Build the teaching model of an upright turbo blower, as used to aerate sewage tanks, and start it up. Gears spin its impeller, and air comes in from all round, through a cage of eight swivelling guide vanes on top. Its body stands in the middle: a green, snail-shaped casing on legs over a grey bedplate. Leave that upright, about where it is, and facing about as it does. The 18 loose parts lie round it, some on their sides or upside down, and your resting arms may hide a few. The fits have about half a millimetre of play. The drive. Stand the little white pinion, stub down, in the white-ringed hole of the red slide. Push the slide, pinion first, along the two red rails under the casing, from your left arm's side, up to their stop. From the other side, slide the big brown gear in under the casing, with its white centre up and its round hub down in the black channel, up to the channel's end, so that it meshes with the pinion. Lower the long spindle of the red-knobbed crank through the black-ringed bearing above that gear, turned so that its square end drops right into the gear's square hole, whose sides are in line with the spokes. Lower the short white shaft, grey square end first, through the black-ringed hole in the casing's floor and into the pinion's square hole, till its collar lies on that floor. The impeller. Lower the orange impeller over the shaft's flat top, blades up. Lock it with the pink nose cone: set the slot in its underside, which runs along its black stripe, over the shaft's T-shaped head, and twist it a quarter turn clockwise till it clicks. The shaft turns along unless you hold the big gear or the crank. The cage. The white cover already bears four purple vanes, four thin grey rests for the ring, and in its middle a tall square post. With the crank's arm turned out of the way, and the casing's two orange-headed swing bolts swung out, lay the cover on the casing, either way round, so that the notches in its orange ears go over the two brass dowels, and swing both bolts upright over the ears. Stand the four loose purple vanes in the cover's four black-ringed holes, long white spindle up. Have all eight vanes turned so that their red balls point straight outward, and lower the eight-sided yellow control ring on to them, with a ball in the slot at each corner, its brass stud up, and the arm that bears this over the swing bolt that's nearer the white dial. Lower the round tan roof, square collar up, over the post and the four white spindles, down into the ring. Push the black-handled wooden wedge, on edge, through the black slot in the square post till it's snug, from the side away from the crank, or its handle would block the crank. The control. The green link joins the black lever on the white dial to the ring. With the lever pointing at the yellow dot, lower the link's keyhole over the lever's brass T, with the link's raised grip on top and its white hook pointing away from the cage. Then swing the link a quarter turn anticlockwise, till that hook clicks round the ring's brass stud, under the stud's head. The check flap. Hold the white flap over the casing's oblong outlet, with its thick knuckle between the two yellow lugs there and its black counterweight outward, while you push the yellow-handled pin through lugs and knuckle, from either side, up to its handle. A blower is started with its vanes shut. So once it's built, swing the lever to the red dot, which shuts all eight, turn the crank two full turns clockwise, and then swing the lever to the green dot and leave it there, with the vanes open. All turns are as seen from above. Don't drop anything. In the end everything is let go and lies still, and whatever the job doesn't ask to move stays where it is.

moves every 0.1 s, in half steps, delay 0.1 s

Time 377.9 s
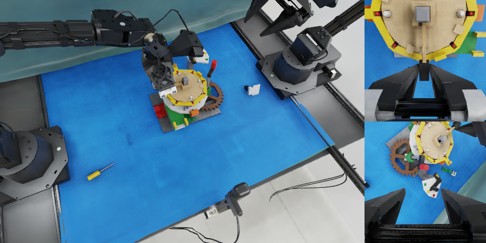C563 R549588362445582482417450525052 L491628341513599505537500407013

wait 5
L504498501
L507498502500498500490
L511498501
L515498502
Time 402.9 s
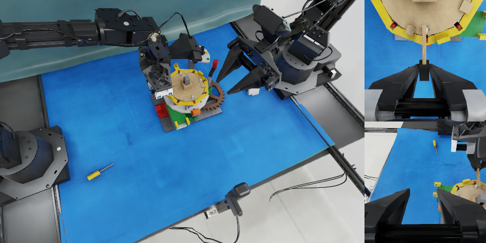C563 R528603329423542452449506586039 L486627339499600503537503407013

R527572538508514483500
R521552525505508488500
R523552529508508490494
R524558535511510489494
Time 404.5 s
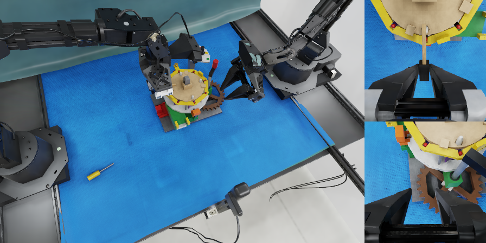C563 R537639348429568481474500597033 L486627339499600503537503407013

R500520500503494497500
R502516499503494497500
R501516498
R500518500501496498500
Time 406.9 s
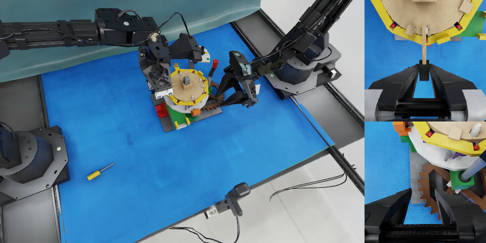C563 R535648347433570476468501595033 L486627339499600503537503407013

R490524494504490499500
R487516491502494499500
R487514491
R485514492
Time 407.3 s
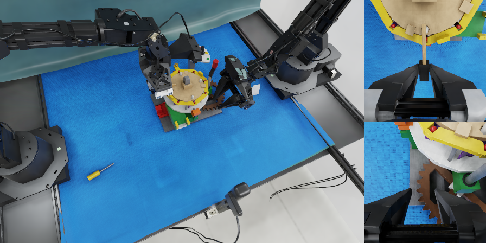C563 R533651346435571474463500593033 L486627339499600503537503407013

R486516494
R486516494
R488510495
R491508496
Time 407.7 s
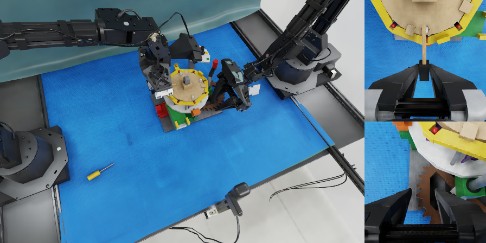C563 R531654346435571474463500593033 L486627339499600503537503407013

R493508496
R493506498
R495504497
R497502497
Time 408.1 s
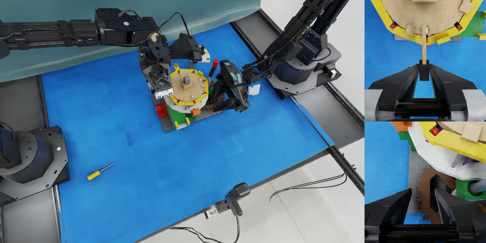C563 R530654345435571474463500593033 L486627339499600503537503407013

R498502499
R497502497
R497502497
R499502498500500500466
R499502498500500500466
R499500498500500500480
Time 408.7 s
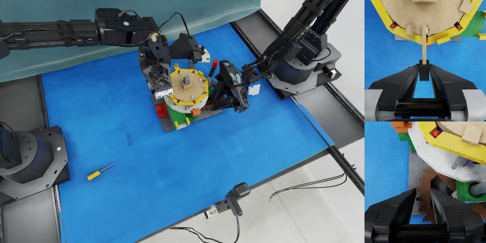C563 R530655345435571474463500593020 L486627339499600503537503407013

R500500500500500500481
R502502499500500500481
R502502499500500500481
hold
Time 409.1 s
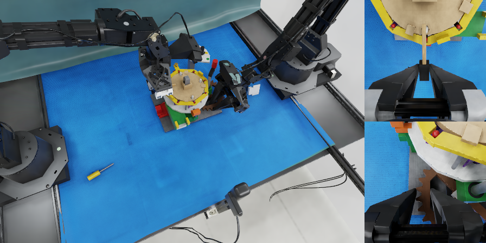C563 R530655345435571474463500593019 L486627339499600503537503407013

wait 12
R496500499
R491500496
R486500495
R481500493
R479498491
R479498491
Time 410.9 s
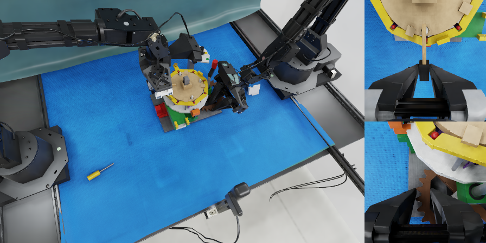C563 R529655345435571474464501593020 L486627339499600503537503407013

R483496492
R490498494
R493496496
R493496496
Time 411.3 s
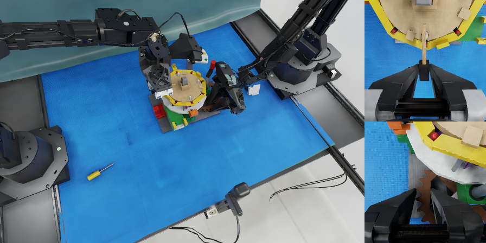C563 R527655344435571474464501593020 L486627339499600503537503407013

R493496496
R493496496
R493496496
R493496496
R493496496
R493496496
R493496496
R493496496
R493496496
R495498497 L507500502
R498498499 L512500507
L517500508498500501490
L519502509
L521504507
L521502509
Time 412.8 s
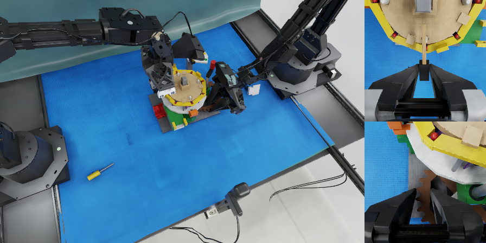C563 R527655344435571474464501593020 L488627340499600502537503407013

L514502506
L510502506
L505500503
L507500502
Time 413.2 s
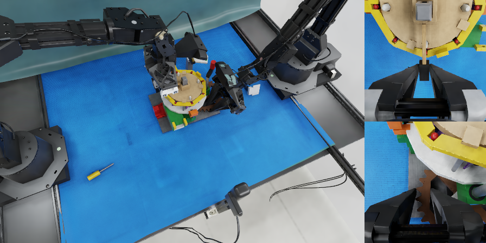C563 R527655344435571474464501593020 L489628340499600502537503407013

L507500502
L505500503
L504500501
hold
hold
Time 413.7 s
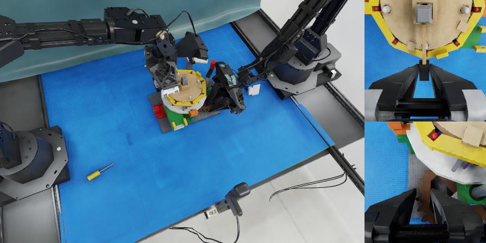C563 R527655344435571474464501593020 L490627341499600502537503407013

hold
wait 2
L504500501
L507500502
L509500504
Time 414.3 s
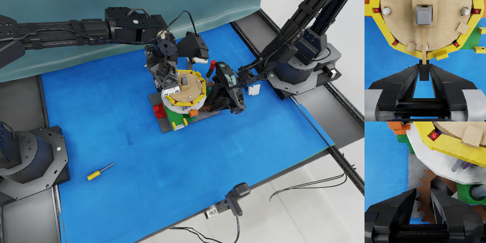C563 R527655344435571474464501593020 L491628341499600502537503407013

L511500503
L509500502
L506502500
L507500502
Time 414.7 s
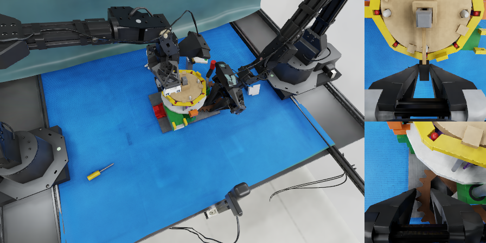C563 R527655344435571474464501593020 L491627341498600502537502407013

L509500502
L509500502
L506502500
L509500502
L506502500
L509500502
L506500500
L506500500
L506500500
L506500500
L506500498
L503500497499500498490
L503500497
L503500497
L503500497
L503500497
L503500497
L503500497
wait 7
L503500495498502501490
L501500496
L503500495
L503500495
L503500495
L501500496
L501500496
L501500496
L501500496
hold
hold
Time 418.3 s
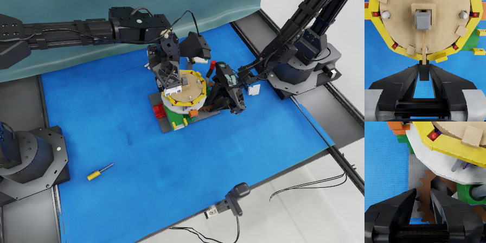C563 R527655344435571474464501593020 L492628341498600501537502407013

hold
L502500499500502500490
L506500500501502498490
L509500502
L511500503
L511500503
L511500503
L509500504501500502490
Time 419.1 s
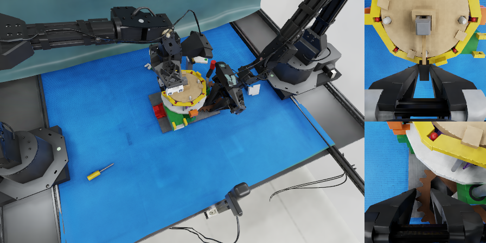C563 R527655344435571474464501593020 L493628342499600502537502407013

L509500504
L507500502
hold
hold
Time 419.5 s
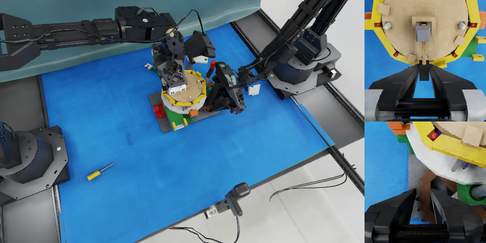C563 R527655344435571474464501593020 L495628342499600501536502407013

hold
hold
L504500501499500502490
L514500505
L511500503
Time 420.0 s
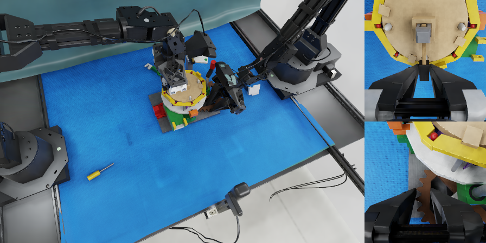C563 R527655344435571474464501593020 L495628343498600501536502407013

L511500503
L512502505501500502490
L512502505
L514502505
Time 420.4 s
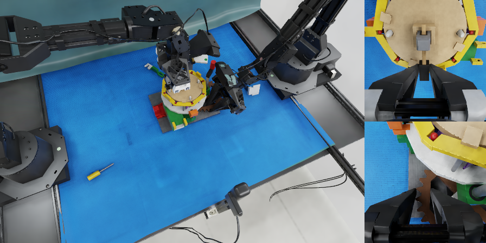C563 R527655344435571474464501593020 L497628344497600501536502407013

L514502505501500502490
L514502506
L509502504
L509502504
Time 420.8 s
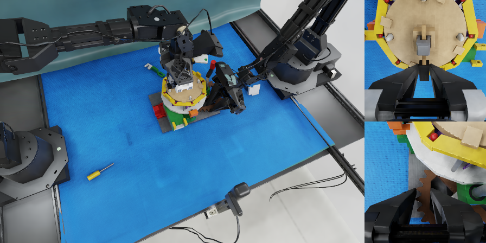C563 R527655344435571474464501593020 L498628344495600501536502407013

L509502504
L509500504
L509502504
L509502504
L509502504
L509502504
L509502504
L509502504
L507502502
L509502504
L509502504
L507502504500498500490
L508502506496496501490
L508502506
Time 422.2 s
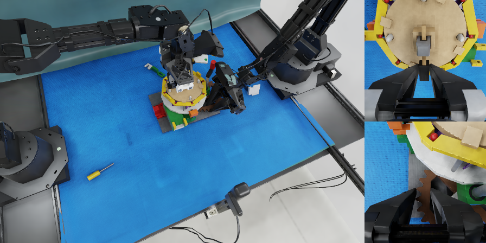C563 R527655344435571474464501593020 L499628344494600500536502407013

L506502507
L506502507
L508500506
L506502507
L506502507
L506500507
L506500507
L506500507
L506500507
L506500507
L506500507
L506500507
L508502506499498498490
L510502506499500502490
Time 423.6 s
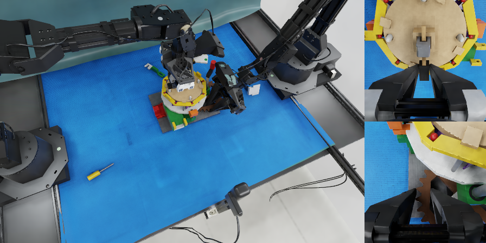C563 R527655344435571474464501593020 L499628344492600499536501407013

L508500506
L508502506
L506502507
L508502506
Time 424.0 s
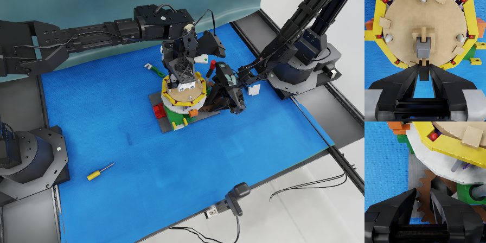C563 R527655344435571474464501593020 L499628344490599497536501407013

L508502506
L508502506
L506502507
L506502507
L508502506
L508502506
L508502506
L508500506
L508500506
L510502506
L514502505
L512500505
L514500505503500495490
L512502505503500495490
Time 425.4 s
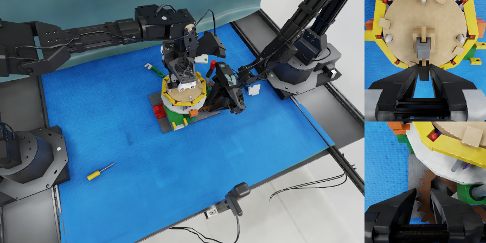C563 R527655344435571474464501593020 L499628344489599497536501407013

L512502505503500495490
L512502505503500495490
L512502505503500495490
L512502505503500495490
L512502505503500495490
L512502505503500495490
L512502505503500495490
L512502505503500495490
L512502505503500495490
L512502505503500495490
L507500502503500495490
L502500499503500495490
L502498501502500493490
L502500501503500495526
L502498501501500496526
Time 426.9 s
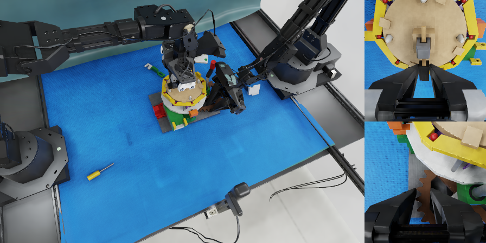C563 R527655344435571474464501593020 L499628344490599497536501407015

L502498499501500498520
L493498506
L489498513
L489498511
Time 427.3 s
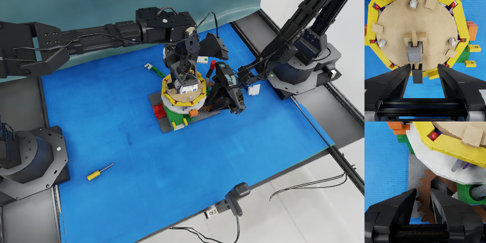C563 R527655344435571474464501593020 L501628342492600498535501406037

L491496511
L492496508
L495494505
L499494502
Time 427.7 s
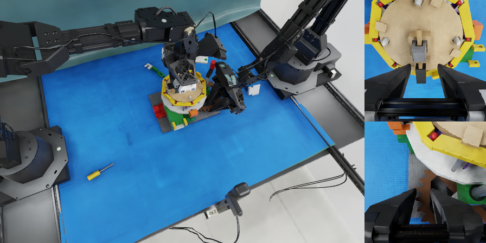C563 R527655344435571474464501593020 L500629343491600498535501406037

L501496502
hold
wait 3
R500500500 L502476499
L504452499
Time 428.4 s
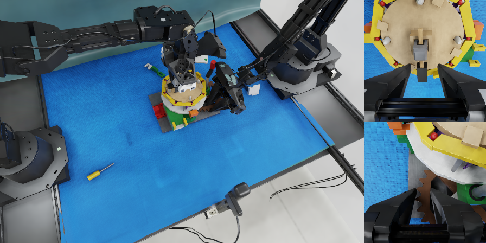C563 R527655344435571474464501593020 L500628343491600498536501407037

R500500500502498501514 L504456501
R500500500502498501513 L507472502
R500500500500498500510 L507488502
L504494501
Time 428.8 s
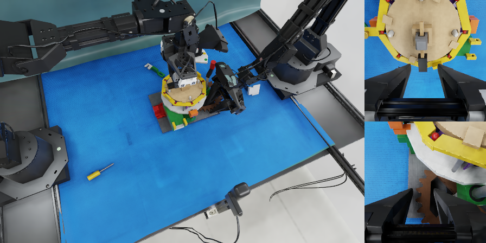C563 R527655344435571474463500593030 L499623343491600498536501407037

L504498501
L504498501
R505490505 L498470499503500495500
R515484508 L490444492504500491500
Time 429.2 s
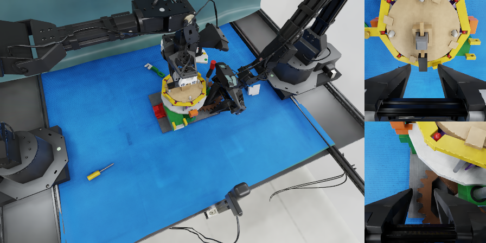C563 R527655344435571473463501593030 L500622344491600498536501407037

R519478507 L485428492503500489500
R521478509 L475426486505500488500
R523480508 L466434480505500488500
R525480508 L459434480506500486500
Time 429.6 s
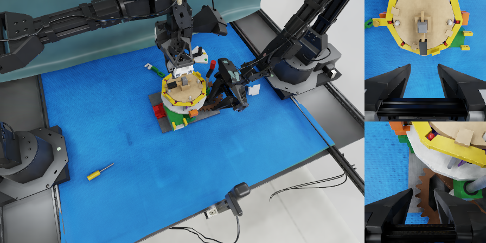C563 R529652345435571474464501593030 L497609342499600501536501407037

R520486505 L471454485503500489500
R522482488495494497500 L469460484503500489500
R526478474492488494500 L459462478505500488500
R530470465488484495500 L450450476506500486500
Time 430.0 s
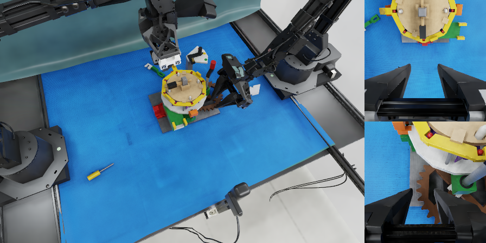C563 R532649345435571472463503593030 L491599339508600505536502407037

R524478475493488496500 L464466483504500491500
R522476482495488497500 L459474480503500489500
R522474483497490497500 L452478476505502486500
R522468483497488497500 L443470472508502483500
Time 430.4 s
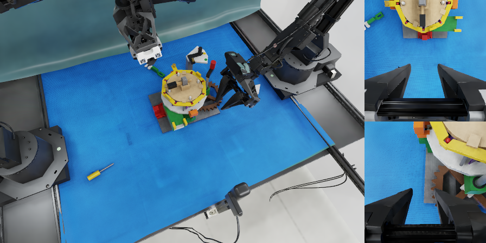C563 R535644341439571465458509590030 L484590335517598509536502407037

R517478487497492497500 L459482480505500488500
R506466490499494502500 L457492479505500488500
R496452493502494506500 L446498471505502488500
R490438494500496508500 L437492467506502484500
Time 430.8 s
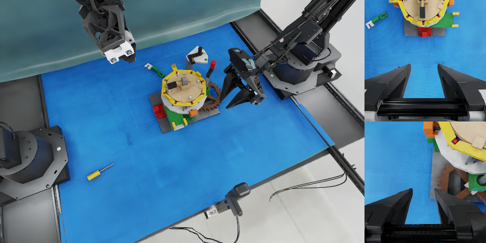C563 R537640340441572462455511589030 L475583331528595514536503407037

R492450492498498507500 L456500477503500489500
R481444493499500511500 L454514477505500488500
R472430495498500515500 L447526473507500488500
R464416496497502519500 L437524467508500483500
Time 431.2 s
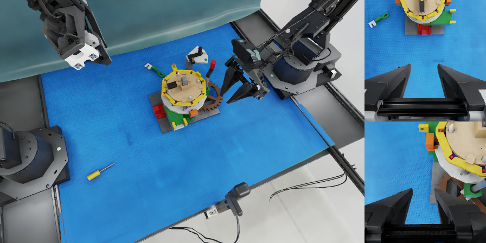C563 R536631340439569461454509588030 L464580325539590518536503407037

R470436498498502515500 L459524478504502491500
R470436498498504515500 L464544481502502493500
R466428497498504517500 L464564481504500491500
R460414497497504519500 L456574477505500488500
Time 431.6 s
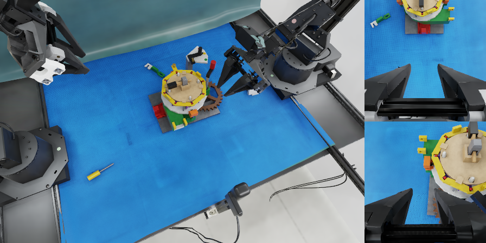C563 R531621339433563461455507589030 L454581320549584523536504407037

R468436498498502515500 L473560485502500493500
R471434500496502516500 L493542496
R467424501496504516500 L505532503496500507500
R463410500495504518500 L509528504496502507500
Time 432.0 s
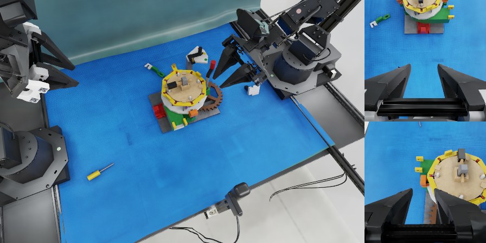C563 R527610339427557462456504590030 L448586318555579526537504407037

R471432502495502514500 L509526504496502509500
R472432504495504514500 L509526504496500509500
R470424504495506514500 L507522504496500507500
R466410503495506518500 L504514501
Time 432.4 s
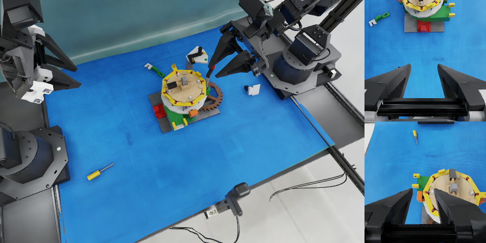C563 R522599340422551462458503591030 L449588318554581525537504407037

R474432503495504514500 L502506501
R472430505495504514500
R471422508495504514500
R465408510494506516500
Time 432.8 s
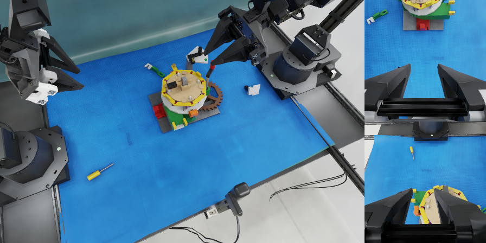C563 R518589341418544463460502592030 L450589318553582524536504407037

R475430507495506512500
R474432509496506509500
R470426510496506509500
R461416515494508510500
